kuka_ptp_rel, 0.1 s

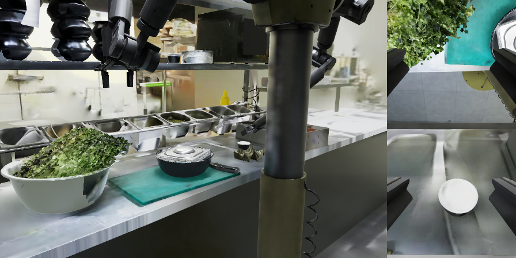R joints -61 59 -3 -87 -32 63 109, 459 -350 104, 83 -3 -56, -1 -100 3, 76. L joints -126 -79 112 -112 -33 139 -40, 407 420 375, 0 0 -100, 3 -100 0, 78. Camera -590 922 444, 75 -63 -19, -65 -76 0

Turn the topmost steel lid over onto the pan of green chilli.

R: PTP_REL {A1 1.40, A2 -1.21, A3 -1.56, A4 -2.99, A5 0.50, A6 0.32, A7 -2.92}
R: GRIP(70.6)
